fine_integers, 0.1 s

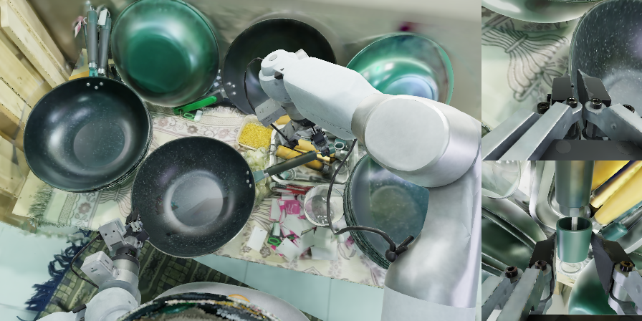R 546 -155 127, -5 -49 -87, 88 39 -27, 29. L 303 306 79, 80 26 -54, 47 -84 29, 6. Camera 131 -7 939, 39 7 -92, 19 -98 0
54556,-15531,12698,14805,24277,-6740,2888,30349,30598,7947,25928,8947,14962,634

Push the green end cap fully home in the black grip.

54388,-15557,12679,14673,24097,-6572,1044,30346,30604,7941,25927,8936,14957,0
